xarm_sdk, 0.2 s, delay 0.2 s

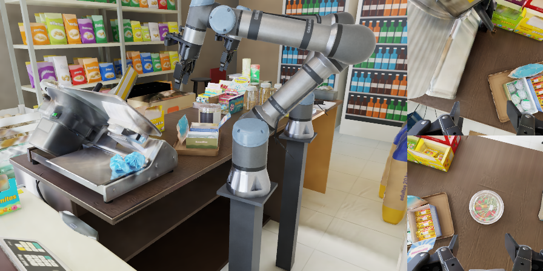R 409 -249 324, 30 10 -95, 21 -98 -4, 71. L 315 279 323, 33 -1 -94, 19 -98 8, 71. Camera -352 1223 508, 49 -81 -32, -86 -51 0
right.set_servo_cartesian([408.9, -248.7, 324.3, -177.8, -18.2, 11.2])
right.set_gripper_position(693)
left.set_servo_cartesian([315.2, 278.7, 323.3, 175.2, -18.8, 12.6])
left.set_gripper_position(693)

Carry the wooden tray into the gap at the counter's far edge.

right.set_servo_cartesian([424.8, -158.9, 221.3, -174.2, -10.5, 19.1])
right.set_gripper_position(578)
left.set_servo_cartesian([283.9, 216.9, 217.4, 172.9, -10.9, 21.3])
left.set_gripper_position(567)
